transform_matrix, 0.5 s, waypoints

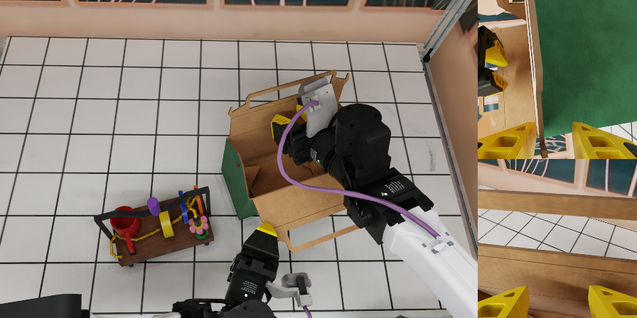R 378 -134 258, 81 43 -39, 47 -88 0, 40. L 195 -86 171, 93 -34 -11, -8 12 -99, 26. Camera 1 -4 859, 44 -5 -90, -3 -100 5
right matrix: 0.345 0.469 0.813 0.378 0.188 -0.883 0.430 -0.134 0.920 0.004 -0.393 0.258; gripper: 0.040
left matrix: -0.349 -0.078 0.934 0.195 -0.933 0.119 -0.339 -0.086 -0.084 -0.990 -0.114 0.171; gripper: 0.026

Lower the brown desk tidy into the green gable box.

left matrix: -0.338 -0.279 0.899 0.211 -0.895 -0.202 -0.399 -0.016 0.293 -0.939 -0.182 0.222; gripper: 0.025
